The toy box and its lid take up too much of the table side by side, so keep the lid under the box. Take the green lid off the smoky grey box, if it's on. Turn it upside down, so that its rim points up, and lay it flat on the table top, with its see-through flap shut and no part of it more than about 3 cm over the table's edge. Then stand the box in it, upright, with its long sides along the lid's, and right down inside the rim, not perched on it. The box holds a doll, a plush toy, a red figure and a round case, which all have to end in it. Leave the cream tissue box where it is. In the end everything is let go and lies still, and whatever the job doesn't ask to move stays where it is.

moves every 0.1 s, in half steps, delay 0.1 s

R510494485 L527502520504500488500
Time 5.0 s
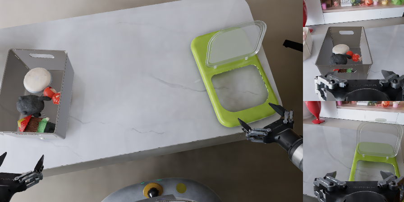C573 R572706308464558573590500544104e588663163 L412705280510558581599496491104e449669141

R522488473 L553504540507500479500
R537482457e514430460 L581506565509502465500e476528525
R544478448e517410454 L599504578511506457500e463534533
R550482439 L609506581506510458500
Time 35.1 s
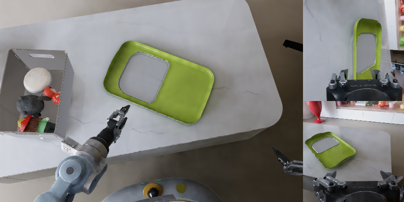C573 R590696286464558573590500544104e595618150 L478736317540556573520417552055e404683185

L492438474
L494462483
L498486490
L499498494
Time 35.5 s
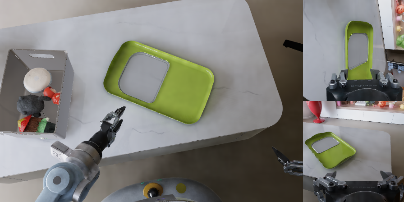C573 R590696286464558573590500544104e595618150 L477724313540555573520417552055e401679179

L499506496
L499508496
L499508496
L498506498
L498506498
hold
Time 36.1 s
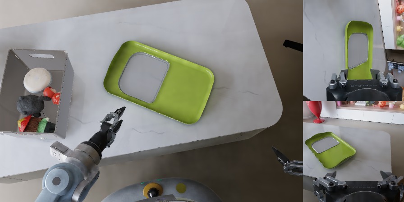C573 R590696286464558573590500544104e595618150 L476724313540555573520417552055e401679179

hold
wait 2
L479492503502508510500
L461484506507518521500
L438470511513524536500
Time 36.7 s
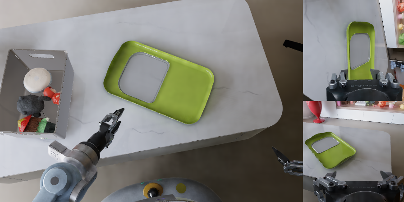C573 R590696286464558573590500544104e595618150 L474725312540557571526418551055e398676180

L428464509515528545500
L426458505515528549500
L425460503515528549500
L431462502513528548500e454436511
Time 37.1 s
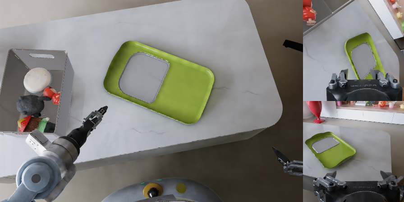C573 R590696286464558573590500544104e595618150 L458718313534564569564430533055e384662185

L431466504513526550500e460438510
L435468504511524550500
L433472504510524552500
L434476508508524552500
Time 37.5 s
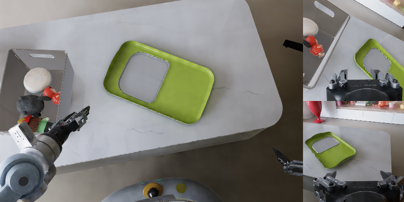C573 R590696286464558573590500544104e595618150 L445713313523568569587454517055e376650187

L436482507506524552500
L444486512505522545500
L452492511504518541500
L462496510503514533500
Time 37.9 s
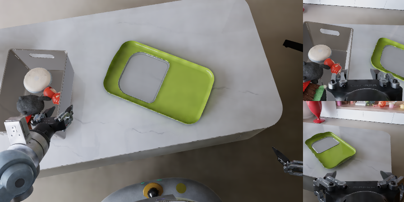C573 R590696286464558573590500544104e595618150 L431710315508571570600490498055e371641191

L471500508502512525500
L479500507502508516500
L487502504500504510500
L495500503
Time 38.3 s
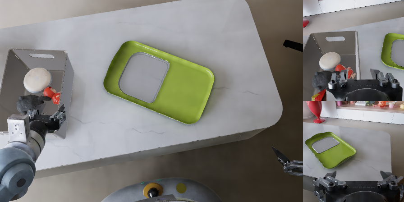C573 R590696286464558573590500544104e595618150 L427710316503571571600503492055e371639192

Le495490507
Le495490507
hold
hold
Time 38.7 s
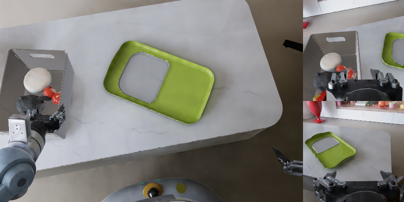C573 R590696286464558573590500544104e595618150 L427711316503571570600504492055e371640193

hold
L500512514
L500526528
L501542545500498500500
L500550555
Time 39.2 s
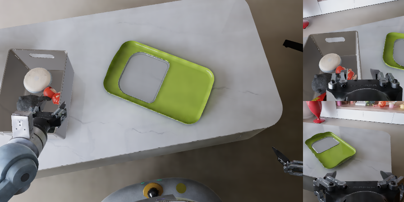C573 R590696286464558573590500544104e595618150 L427714320502571571600504492055e372645195

L500552553e515550545
L497546546e507528546
L496534538
L499528530
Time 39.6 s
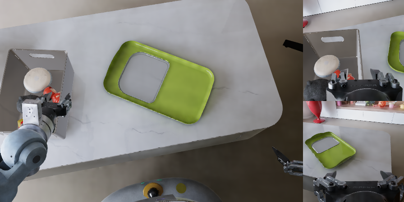C573 R590696286464558573590500544104e595618150 L427724331502571571600504493055e376656202

L499518518
L500512510e493490521
L501506506500500500460e489484517
L497500504500500502460
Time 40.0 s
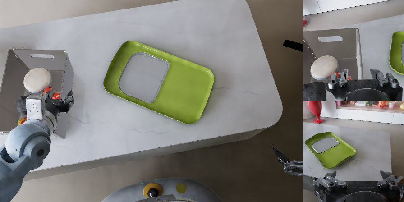C573 R590696286464558573590500544104e595618150 L427727333502571571600504493050e377658205

L500500500500500500460
L500500500500500500474
L500500498500500500487
hold
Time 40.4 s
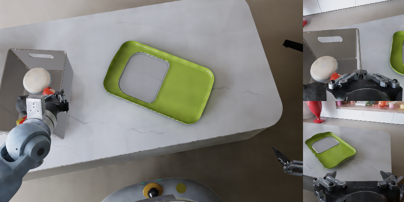C573 R590696286464558573590500544104e595618150 L427727334502571571600504493003e376657206

hold
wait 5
L500480500
L500460500
L501432506
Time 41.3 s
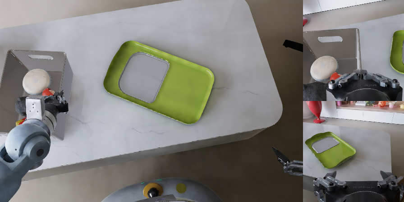C573 R590696286464558573590500544104e595618150 L427726332501572569600504493003e375656206

L500410514e480460511
L500418516506500501497e480458513
L502438514506502501497
L505468509
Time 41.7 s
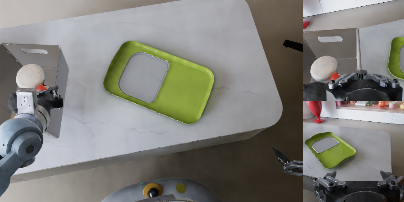C573 R590696286464558573590500544104e595618150 L426713333501572570600504494003e372650207

L503482507
L501486508
L501486508
L501486508
L501486508
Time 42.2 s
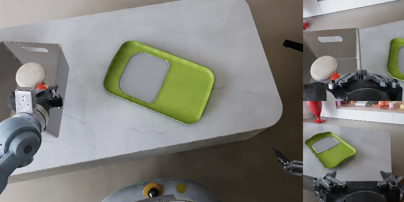C573 R590696286464558573590500544104e595618150 L426713333502572570600504493003e372649207

L501490508
L501494506
L499496504
hold
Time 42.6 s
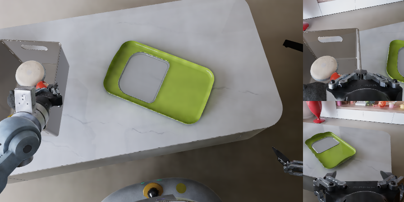C573 R590696286464558573590500544104e595618150 L427711333502571570600504493003e372649207

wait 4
L519500495500508500497
L536500491500518500497
L557504482498528500497
L568504478498534500497e489470506
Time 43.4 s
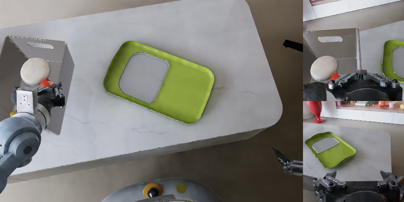C573 R590696286464558573590500544104e595618150 L431711333508570571599504484003e371647207

L572502477498538500497e488468510
L568500480500538502497
L562502481500536502497
L562506479498536500497
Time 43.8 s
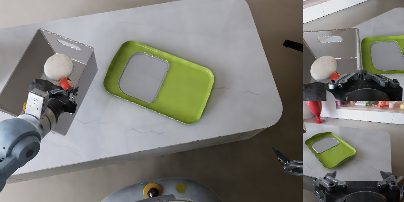C573 R590696286464558573590500544104e595618150 L446710329527570566591505458003e370643209

L558506480498536500497
L555504484498536500497e496488524
L553504486498536500497e497490530
L552500490500536500497
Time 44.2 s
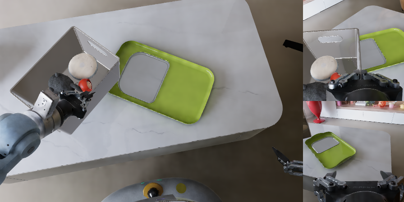C573 R590696286464558573590500544104e595618150 L458711324543571555576504435003e370642213

L552500492500534500497
L552500492500534498497
L550500493500536498497
L547502495500536500497
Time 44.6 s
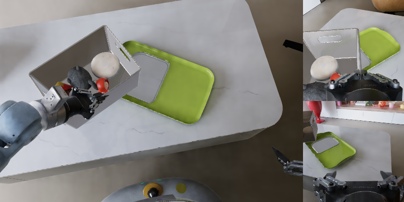C573 R590696286464558573590500544104e595618150 L469711322556571542556505417003e370643219

L547500497500536500497e510500556
L547500499498536498497e511500560
L544500503498536500497
L542500504500534500497
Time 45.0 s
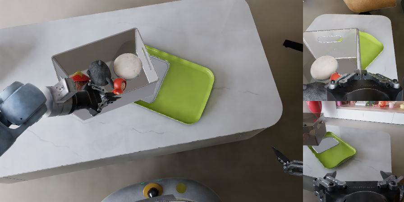C573 R590696286464558573590500544104e595618150 L479711320566572523528504404003e373644232

L544498507500534498497
L544500507498536498497
L543502509498536500497
L541500512500536500497
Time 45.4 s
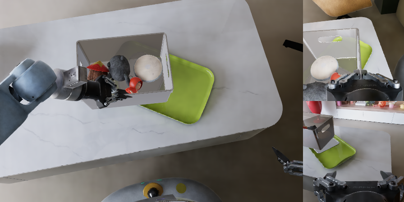C573 R590696286464558573590500544104e595618150 L486711320570571507505505400003e378646244

L540500514500536498497
L540500516498534498497
L540508518498534500497
L541514520498534500497
